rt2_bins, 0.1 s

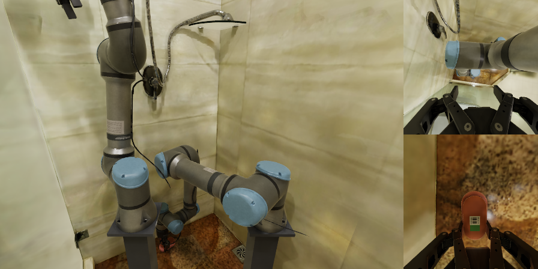R 290 237 29, -1 1 -100, -79 -62 0, 53. L 41 357 1245, 6 -28 -96, -74 -66 15, 87. Camera -564 5 1112, 94 -1 -35, 0 -100 1

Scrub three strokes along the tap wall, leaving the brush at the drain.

0 131 124 128 127 127 128 218 128 128 128 128 128 128 0
